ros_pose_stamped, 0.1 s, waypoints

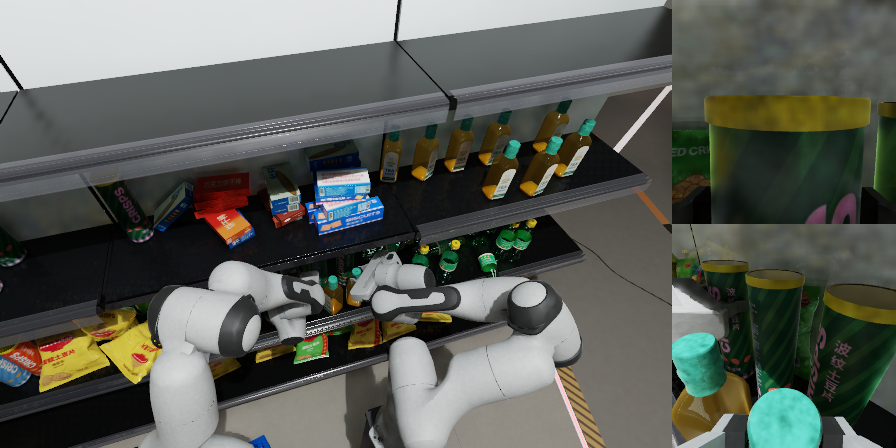R 447 -259 186, 62 56 -55, 68 -74 1, 33. L 543 -40 179, 98 -16 -9, -16 -99 0, 67. Camera -205 -1 1248, 63 -18 -75, -28 -96 -1
right_pose: {position: {x: 0.4466, y: -0.2594, z: 0.1857}, orientation: {x: -0.819, y: -0.320, z: -0.444, w: 0.170}}
right_gripper: {position: 0.0331}
left_pose: {position: {x: 0.5426, y: -0.0404, z: 0.1786}, orientation: {x: 0.736, y: -0.057, z: 0.673, w: 0.055}}
left_gripper: {position: 0.0668}

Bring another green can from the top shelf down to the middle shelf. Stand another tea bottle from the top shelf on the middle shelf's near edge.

right_pose: {position: {x: 0.4447, y: -0.2588, z: 0.1857}, orientation: {x: -0.820, y: -0.318, z: -0.444, w: 0.172}}
right_gripper: {position: 0.0270}
left_pose: {position: {x: 0.5416, y: -0.0372, z: 0.1835}, orientation: {x: 0.735, y: -0.058, z: 0.674, w: 0.052}}
left_gripper: {position: 0.0600}
